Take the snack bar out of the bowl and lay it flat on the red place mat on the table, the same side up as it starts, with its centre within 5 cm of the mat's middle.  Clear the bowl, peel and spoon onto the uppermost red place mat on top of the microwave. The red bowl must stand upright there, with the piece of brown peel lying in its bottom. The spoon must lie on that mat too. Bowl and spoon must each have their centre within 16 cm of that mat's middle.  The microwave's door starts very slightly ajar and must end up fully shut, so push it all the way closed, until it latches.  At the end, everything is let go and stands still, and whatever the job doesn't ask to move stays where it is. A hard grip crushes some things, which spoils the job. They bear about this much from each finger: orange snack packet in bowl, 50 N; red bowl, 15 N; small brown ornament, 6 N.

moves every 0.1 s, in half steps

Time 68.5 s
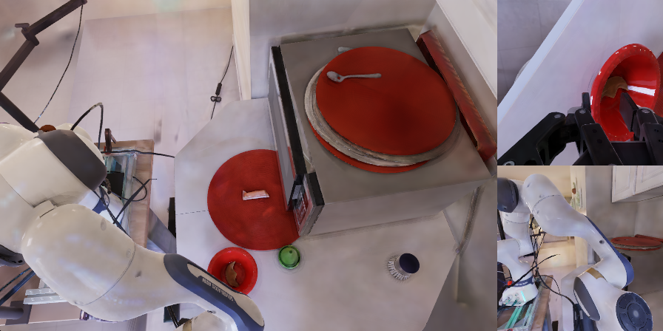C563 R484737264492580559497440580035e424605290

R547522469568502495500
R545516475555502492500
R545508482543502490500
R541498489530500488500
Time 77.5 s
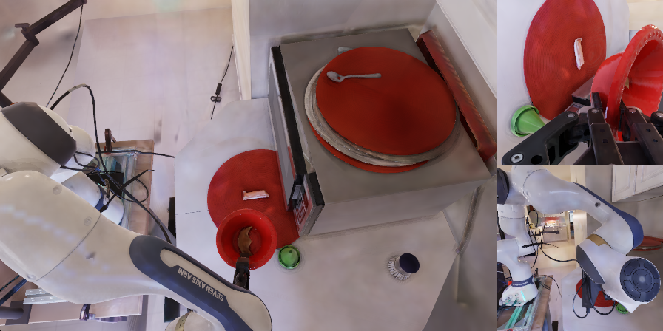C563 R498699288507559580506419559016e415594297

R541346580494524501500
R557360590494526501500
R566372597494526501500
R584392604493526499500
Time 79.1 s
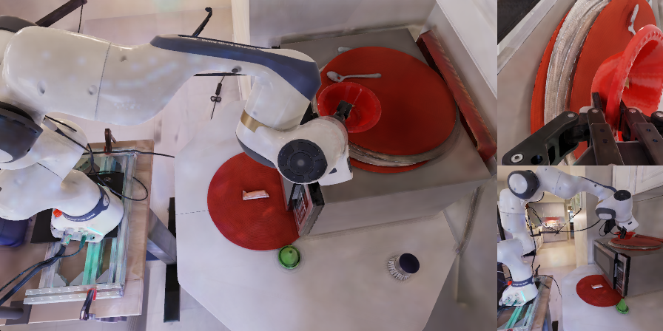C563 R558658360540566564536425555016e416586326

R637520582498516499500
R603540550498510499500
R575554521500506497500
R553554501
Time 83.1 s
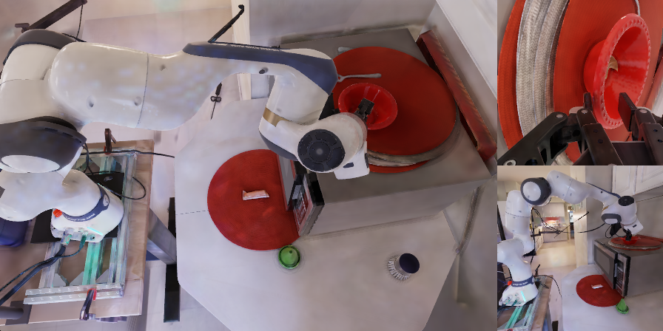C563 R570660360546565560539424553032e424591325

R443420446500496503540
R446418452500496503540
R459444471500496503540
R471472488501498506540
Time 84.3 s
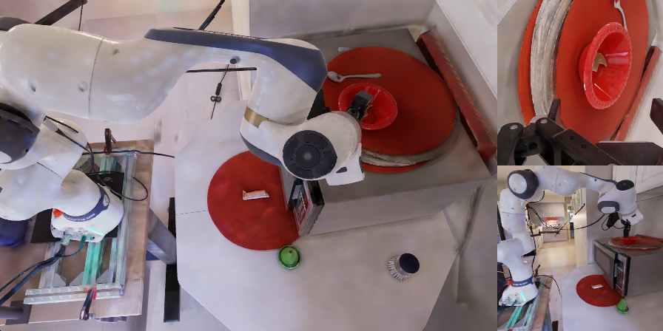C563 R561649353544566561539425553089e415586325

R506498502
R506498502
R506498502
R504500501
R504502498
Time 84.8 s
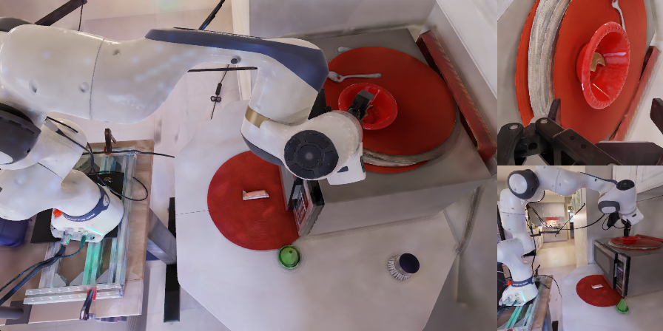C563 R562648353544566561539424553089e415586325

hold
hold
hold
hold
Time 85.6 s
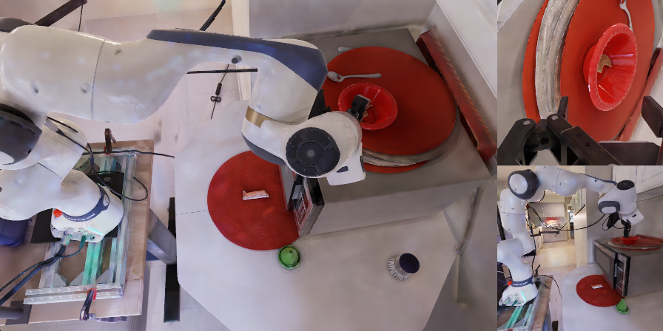C563 R560651352542569558540428557070e414585326

R366570499453508511460
R338580500443510511463
R320584496437512509473
R312588490434510507484
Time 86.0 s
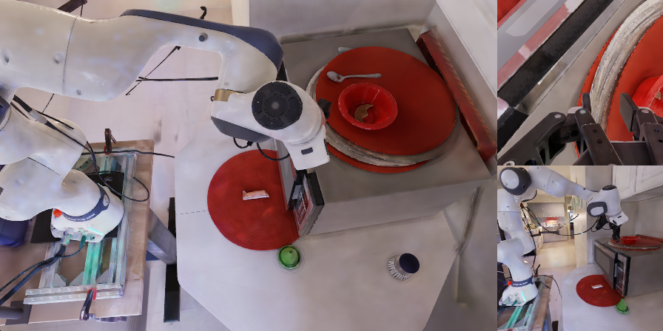C563 R541664354536586537546449573031e402581333

R309588485434508504494
R336586483443508501500
R362582481450506499500
R415582482467506497500
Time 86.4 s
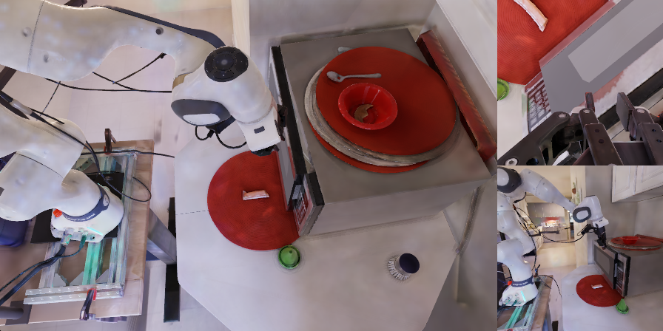C563 R519677355531594511549474583029e387579340

R456584481479504494500
R498572483491502493500
R523560487497502495500
R542538495
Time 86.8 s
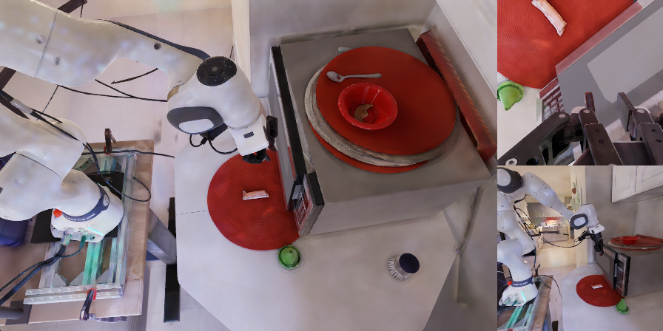C563 R516687353532595504550480584029e388579341

R553522503
R555508508502500494500
R554500509502500494500
R548498510502500494500
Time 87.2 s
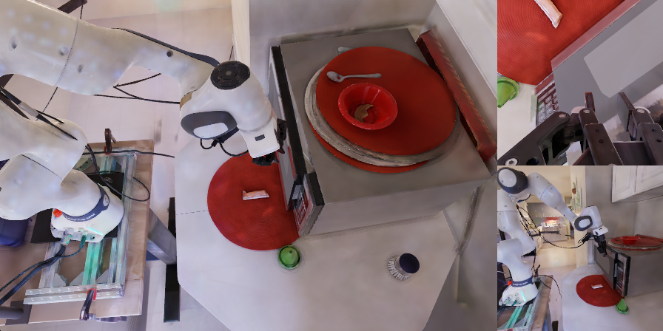C563 R522689353532595504550480584029e395580338

R544498509
R541500509
R538500510
R538500510
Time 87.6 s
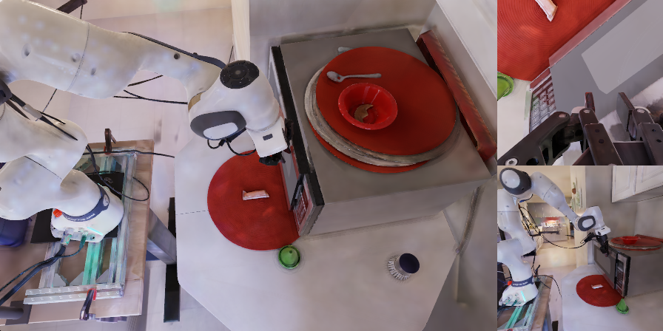C563 R526690353532595503550480584028e399580336

R544496512
R551492512504500495500
R557490514505500494500
R563490514506498492500
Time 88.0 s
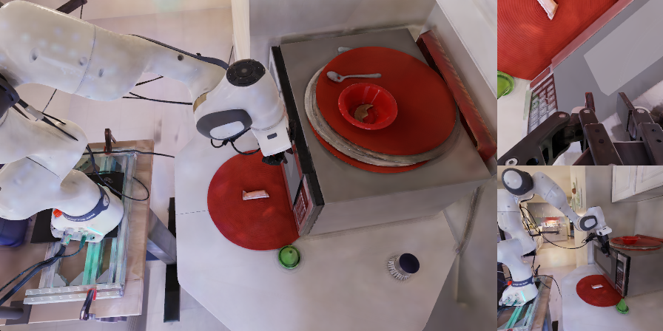C563 R528691353531595502551482584028e402581335

R567490515506498492500
R569490516506498492500
R578486518507500491500
R587482522508500486500
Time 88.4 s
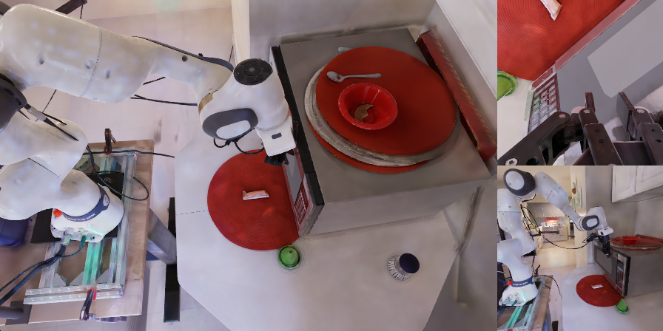C563 R528692353528596500551485585028e404582334

R500500500500500500500
hold
R497500500
hold
R477500497
R454500494
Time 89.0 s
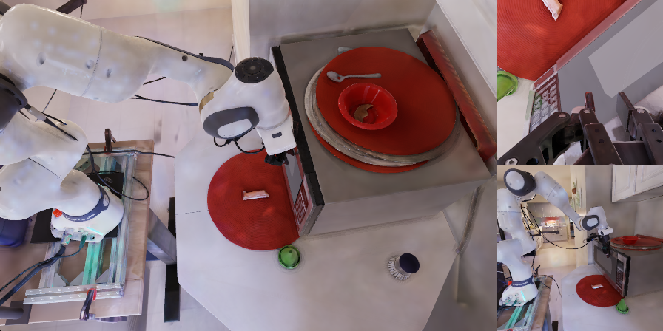C563 R528692352527596500552486584028e403581334

R428490492501500498540
R413480488500498497540
R411472487498498496540
R427472489497496495540
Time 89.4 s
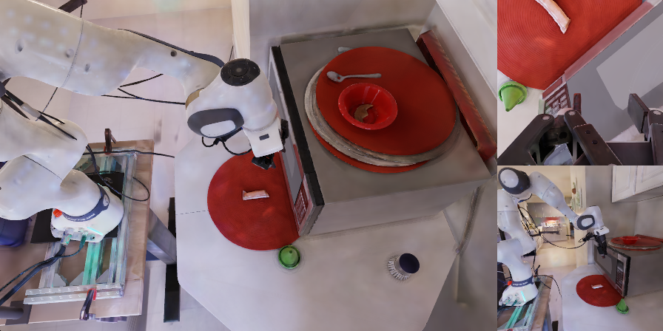C563 R520690352526596501553485584056e396580338

R419462487498496496538
R404452486498496496528
R421458487500496497519
R440468489498498496509
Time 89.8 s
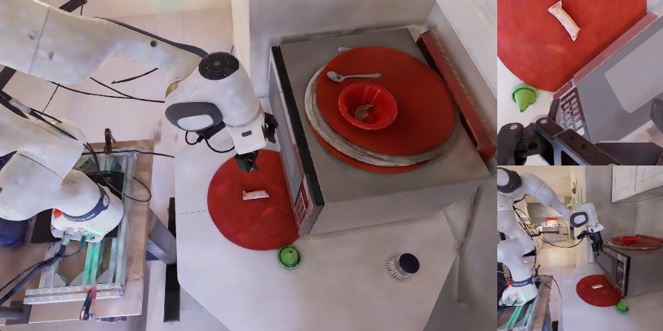C563 R511686350527596500552486584089e385579342

R461482495
R472494496
R480498500
R484498500
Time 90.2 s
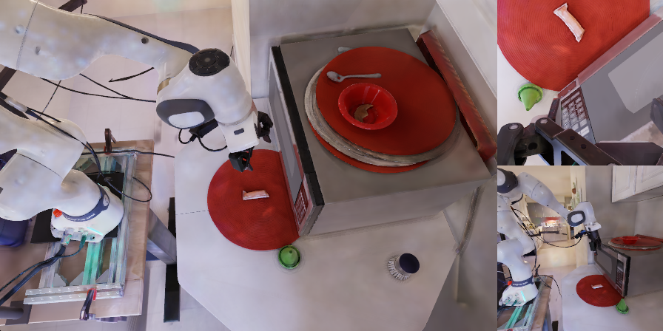C563 R509684350527596499552486584089e380579344

R487496500
R492496501
R494496501
hold
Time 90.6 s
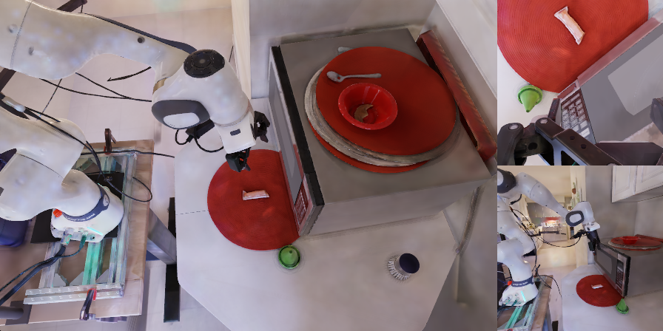C563 R507684350528596500552485584089e378579344

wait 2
R504502501
R504502501
R504502501
R504502501
R504502501
R504502501
R504502501
R504502501
R504502501
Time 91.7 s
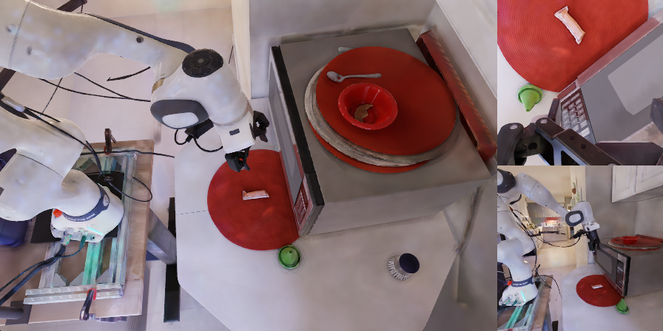C563 R507684350528596500551485585089e378579344

hold
hold
hold
hold
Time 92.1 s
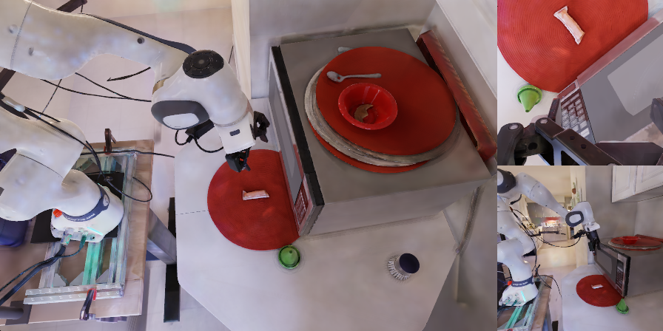C563 R507684350528596500551485584089e378579344

hold
hold
hold
hold
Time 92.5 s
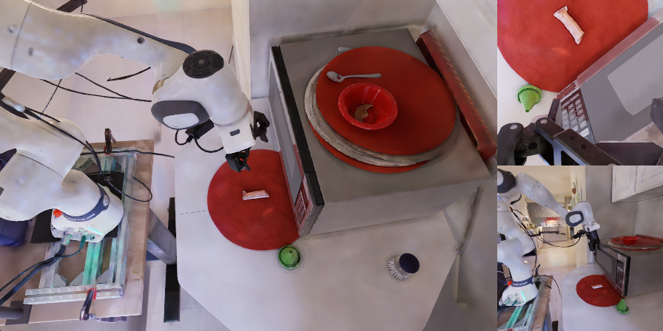C563 R507684350528596500551485584089e378579344

hold
hold
hold
hold
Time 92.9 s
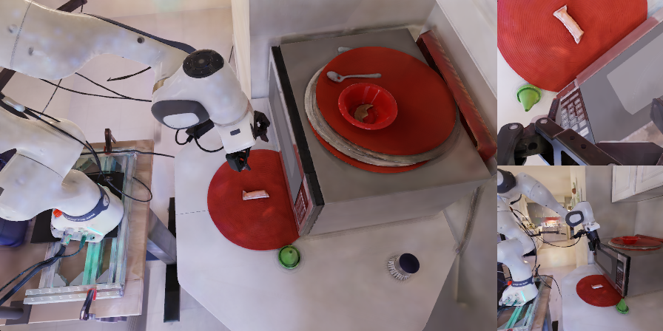C563 R507684350528596500551485584089e378579344

hold
hold
hold
hold
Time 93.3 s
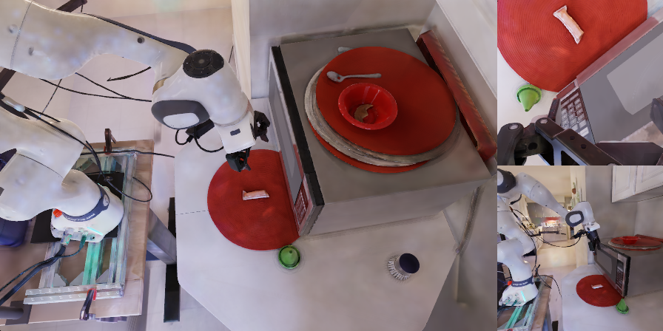C563 R507684350528596500551485584089e378579344

done
